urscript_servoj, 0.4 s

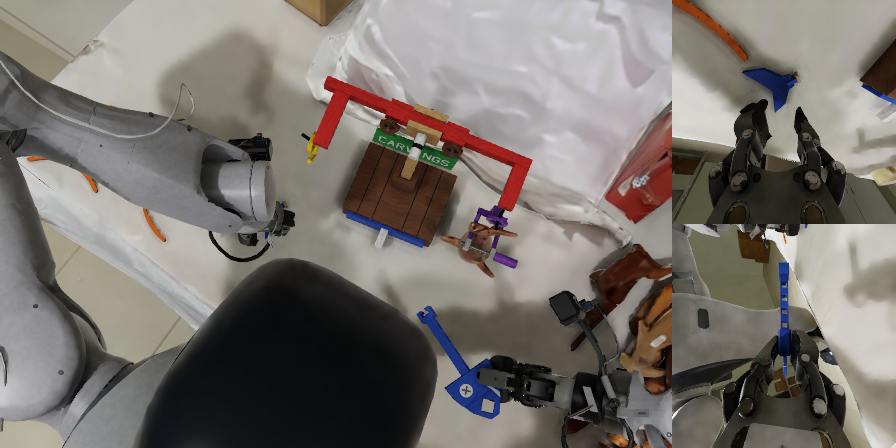R joints 51 -25 -73 -109 65 -34 62, 257 -172 208, -30 86 -40, 27 -33 -91, 16. L joints -9 -35 35 -122 -93 50 22, 296 205 31, 9 -6 -99, 55 -83 10, 33. Camera 122 -30 1221, 19 12 -97, 54 -84 0
servoj([0.8880, -0.4424, -1.2684, -1.8942, 1.1363, -0.5986, 1.0781]) # right
rq_move(222) # right
servoj([-0.1561, -0.6068, 0.6066, -2.1304, -1.6242, 0.8784, 0.3826]) # left
rq_move(185) # left

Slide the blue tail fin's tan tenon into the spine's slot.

rq_move(255) # right
servoj([-0.1681, -0.6649, 0.6757, -2.0856, -1.6206, 0.8199, 0.3769]) # left
rq_move(195) # left
